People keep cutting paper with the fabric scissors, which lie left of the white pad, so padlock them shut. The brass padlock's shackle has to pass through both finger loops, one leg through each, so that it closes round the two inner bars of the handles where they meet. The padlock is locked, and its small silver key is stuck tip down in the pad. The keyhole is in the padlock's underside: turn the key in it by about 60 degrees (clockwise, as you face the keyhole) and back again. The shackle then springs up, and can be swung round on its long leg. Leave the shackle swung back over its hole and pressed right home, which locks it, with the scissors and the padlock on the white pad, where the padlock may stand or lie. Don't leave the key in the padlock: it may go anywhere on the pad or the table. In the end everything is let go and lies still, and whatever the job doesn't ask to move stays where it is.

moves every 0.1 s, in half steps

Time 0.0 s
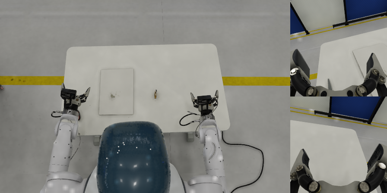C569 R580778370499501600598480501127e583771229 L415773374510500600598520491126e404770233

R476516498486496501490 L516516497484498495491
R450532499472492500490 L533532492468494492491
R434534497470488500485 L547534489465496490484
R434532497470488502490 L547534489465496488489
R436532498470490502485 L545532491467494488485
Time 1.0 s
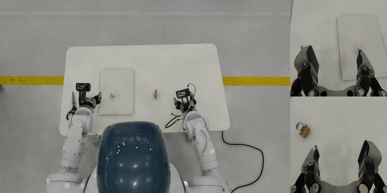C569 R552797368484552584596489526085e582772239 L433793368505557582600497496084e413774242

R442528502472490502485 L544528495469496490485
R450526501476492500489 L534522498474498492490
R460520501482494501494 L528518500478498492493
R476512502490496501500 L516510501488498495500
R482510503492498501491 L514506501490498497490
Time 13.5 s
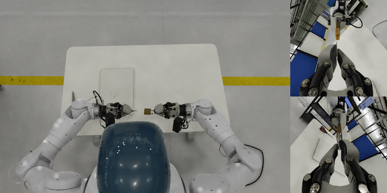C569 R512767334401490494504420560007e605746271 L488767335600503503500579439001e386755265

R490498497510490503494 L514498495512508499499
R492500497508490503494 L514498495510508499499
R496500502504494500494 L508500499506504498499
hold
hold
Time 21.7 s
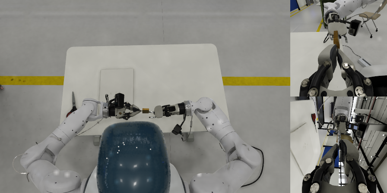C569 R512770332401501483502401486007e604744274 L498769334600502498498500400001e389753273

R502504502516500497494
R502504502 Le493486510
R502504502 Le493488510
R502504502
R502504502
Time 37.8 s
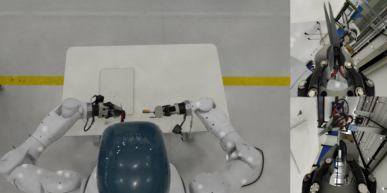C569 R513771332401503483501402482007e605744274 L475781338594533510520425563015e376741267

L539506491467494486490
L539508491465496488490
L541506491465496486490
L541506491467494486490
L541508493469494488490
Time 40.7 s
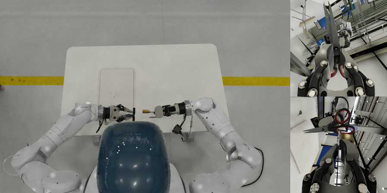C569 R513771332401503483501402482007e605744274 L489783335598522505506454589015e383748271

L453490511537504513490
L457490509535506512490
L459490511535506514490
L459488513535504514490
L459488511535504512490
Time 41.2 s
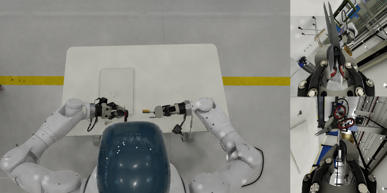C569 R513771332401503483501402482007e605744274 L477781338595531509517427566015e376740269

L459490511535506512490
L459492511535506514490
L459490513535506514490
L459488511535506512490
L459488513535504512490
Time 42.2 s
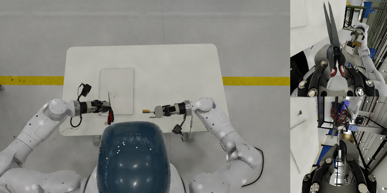C569 R513771332401503483501402482007e605744274 L458775344588541524540409508015e368729261

L453502511527504518490
L445518516516502525490
L438532522506500530490
L436538524500498534490
L438540524496498534490
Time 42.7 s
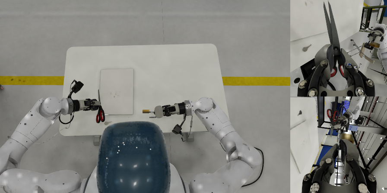C569 R513771332401503483501402482007e605744274 L444782348576560526562421499015e367725261

L457528517496498522490
L459528517498498522490
L449540517496498530490
L459530517496498522490
L461528517496500522490
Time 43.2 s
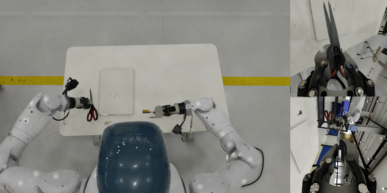C569 R513771332401503483501402482007e605744274 L432790352561575525577437502015e368725264

L449538519496498530490
L461530517496498524490
L461530517496498522490
L449538519496498528490
L459530515496498524490
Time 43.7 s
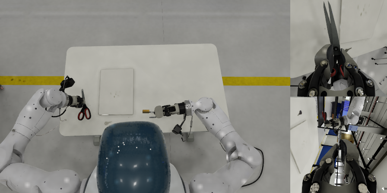C569 R513771332401503483501402482007e605744274 L419799355541588522590457506014e370726268

L461528517496500524490
L451536519494500528490
L461530515496498522490e515518519
L463530517496498522490e517518519
L451540517494498528490
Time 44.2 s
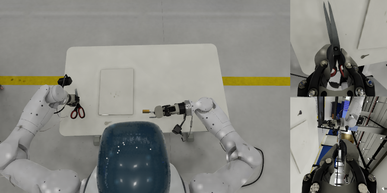C569 R513771332401503483501402482007e605744274 L407807359520596519597478508014e373729273

L463532513496498522490
L473534512499500518490
L467546510496500522490
L476554506497498520490
L490548503497498512490
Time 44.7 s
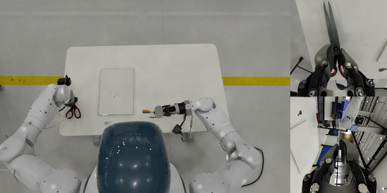C569 R513771332401503483501402482007e605744274 L400817362503599516600496509014e377732278

L496534500498500506490
L496530498500500506490
L496528500
L496524498
L496518498
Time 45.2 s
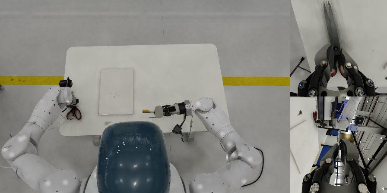C569 R513771332401503483501402482007e605744274 L399823362500599516600499509014e379735280

L498518500
L500514498
L500508498498500502520
L500504500498500502520
L500504500500500502516
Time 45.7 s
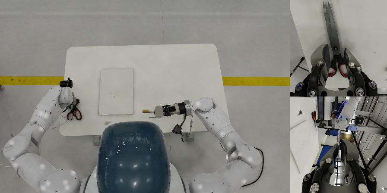C569 R513771332401503483501402482007e605744274 L399825362499599515600499509031e380735280

hold
hold
hold
hold
L498500506
L497498512500498500500
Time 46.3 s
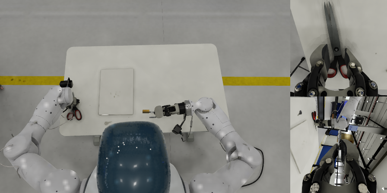C569 R513771332401503483501402482007e605744274 L398825362499599515600500509033e380736281

L499496512
L501496512
L499498514500498500500
L499500512
L502500506
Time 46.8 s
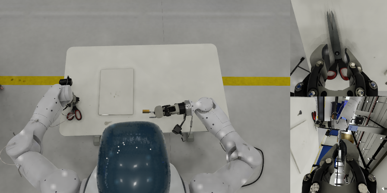C569 R513771332401503483501402482007e605744274 L398825364498599515599500511033e382736282

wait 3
L502500502
L500504502
L500504500500500500466
L500502500500500500466
L500500500500500500479
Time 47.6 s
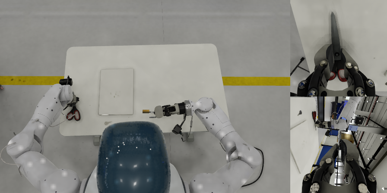C569 R513771332401503483501402482007e605744274 L398825365498599515599500511016e382736283

L500500500500500500484
L500500500500500500484
L500500500500500500484
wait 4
L506468500500500494490
L512436499503500490490
L522416502507500480490
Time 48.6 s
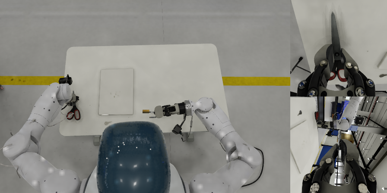C569 R513771332401503483501402482007e605744274 L401818364504599516599494510016e380734281

L534418494506502474490
L547432483506502468490
L558444478506502464490
L560450472506502464490
L562450474506502464490
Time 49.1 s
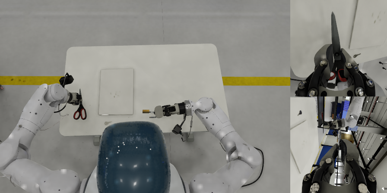C569 R513771332401503483501402482007e605744274 L414803360531593520594467507016e373730273

L562452472506502464490
L562454472507500462490
L562454470507500462490e487504461
L562454470506502464490e489506463
L564454470506502464490
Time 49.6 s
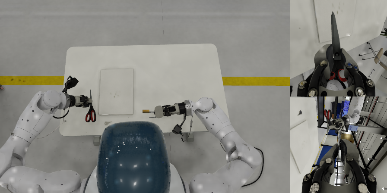C569 R513771332401503483501402482007e605744274 L432790354560576525578437503016e370729264

L564454470506502464490
L564454470506502464490
L564454470504502464490
L562460472500502466490
L560464476498500468490
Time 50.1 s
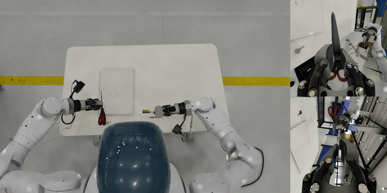C569 R513771332401503483501402482007e605744274 L450778347583549527551414499016e368730259

L556482480488498473490
L549496483477496478490
L545506487469496484490
L541512489465496486490
L541510491467494486490
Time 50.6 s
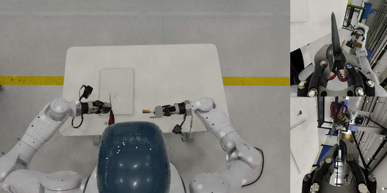C569 R513771332401503483501402482007e605744274 L461778343589541520536409522016e372736261

L543510493467494486490
L543512493465496486490e527540512
L543510493465496486490e529542510
L543508493467494486490
L541510493467494486490
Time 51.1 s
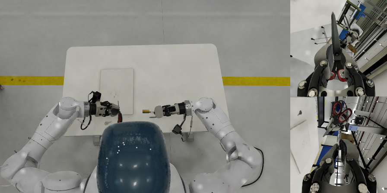C569 R513771332401503483501402482007e605744274 L471781340593535512525418551016e378745264

L539512493465494486490
L541514491465494486490
L541514491465494488490
L541514489463494487490
L541512491465494486490
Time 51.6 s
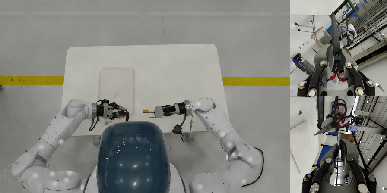C569 R513771332401503483501402482007e605744274 L481784338596528507513437576016e384752265

L543512491465496486490
L543510493467496488490
L540508497473496488490
L532504498479496491490
L524502500484496493490e507500513
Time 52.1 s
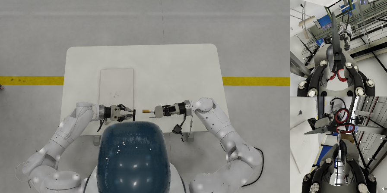C569 R513771332401503483501402482007e605744274 L490786337598520504505456590016e391758267

L520500499488496493490e499492514
L514504499490498497490
L512502501490500497490
L516500501490500497490
L516500501490498497490e501494514
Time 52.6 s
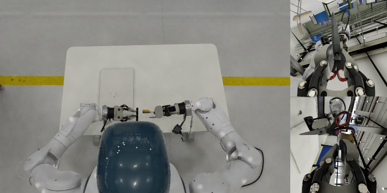C569 R513771332401503483501402482007e605744274 L494787337598518504503464593016e392758268

L514498501492498495490e497488516
L504502502
hold
hold
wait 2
L508500495494500500490
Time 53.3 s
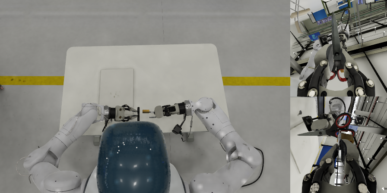C569 R513771332401503483501402482007e605744274 L496787337599516504501468595016e392757271

L519500489490500499490
L525500490
L526498494e503496512
L526500498502500500490e501492518
L520500501506502502490
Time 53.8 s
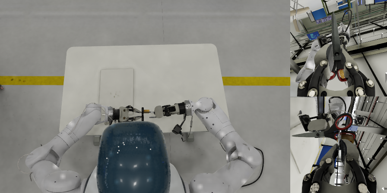C569 R513771332401503483501402482007e605744274 L501788336599516504501471596016e393757272

L516498503
L516498503504500500490
L516502503506500500490
L518502503506500500490
L518500503506500498490
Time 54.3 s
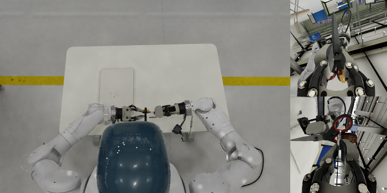C569 R513771332401503483501402482007e605744274 L505788337599516505501466594016e395757274

L510500503e501494512
L504500500e497492512
hold
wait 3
L504500500
L506500498498500500490
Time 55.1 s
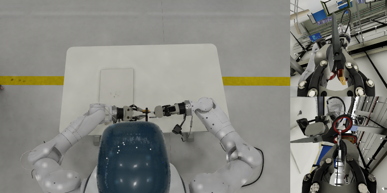C569 R513771332401503483501402482007e605744274 L506788337599516505501465594016e395757275

L510500499
L514500497
L516500497
L516500499
L516500499
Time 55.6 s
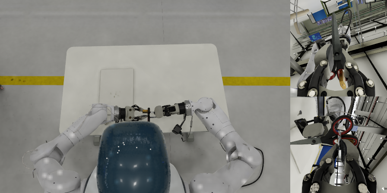C569 R513771332401503483501402482007e605744274 L509788337599516505501466594016e397757276

L518498499
L514498499
L508498499e501494510
Le497494508
hold
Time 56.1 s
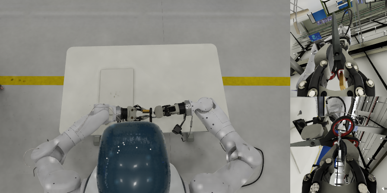C569 R513771332401503483501402482007e605744274 L511788337599516505501466594016e398757277

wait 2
L506502500
L512504503
L512504503
L508508501496500502490
L504514498494500502490
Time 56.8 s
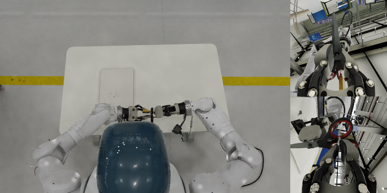C569 R513771332401503483501402482007e605744274 L512789337599516505501467594016e399758278

L502508498
L502508496494500500490
L502512496490500499490
L502512496492500499490
L502508498496500500514
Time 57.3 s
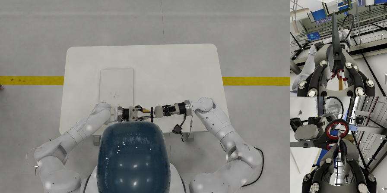C569 R513771332401503483501402482007e605744274 L512791337599517504501472596016e400758278

L502504498498500500509
L502502498500502500507
hold
hold
hold
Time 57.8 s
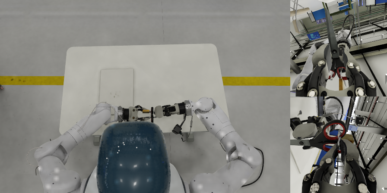C569 R513771332401503483501402482007e605744274 L512791337599517503501472596025e400758278

L500500498500500500512
L500500500500500500512
L500500500500500500508
hold
hold
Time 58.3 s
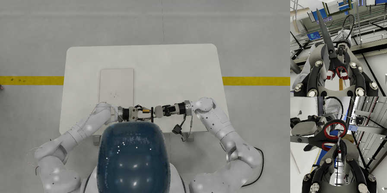C569 R513771332401503483501402482007e605744274 L513791337599517503501472596036e400758278

hold
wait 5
L478496498500500500512
L456492499500500500512
L446486500510500499514
L450482501520502497508
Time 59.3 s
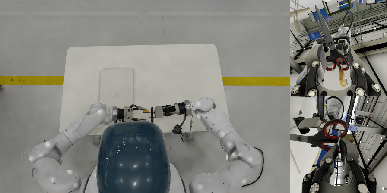C569 R513771332401503483501402482007e605744274 L505789336599515503502468595051e395756276

L458480499528504498508
L460478501534504498500
L462476499536504498506
L462478499534504498500
L470478498534504496500
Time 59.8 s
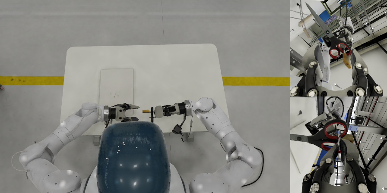C569 R513771332401503483501402482007e605744274 L496784336599512504504443582060e388752274

L478478498536504496500
L490478497536504498500
L498478498534504498500
L502474498534506496500
L502474498536506496500
